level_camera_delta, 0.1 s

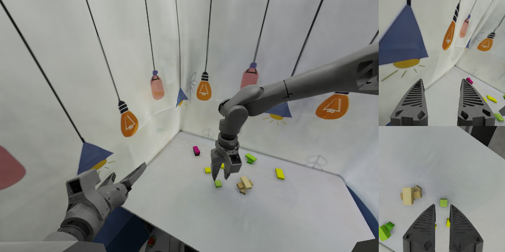R 138 529 378, 0 100 0, -99 0 -14, 46. L -235 417 328, 0 38 93, 95 -30 12, 119. Base. Camera 588, 0 55 84, 100 1 0

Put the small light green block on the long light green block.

R497502500500501500502 L500500500 B500500500
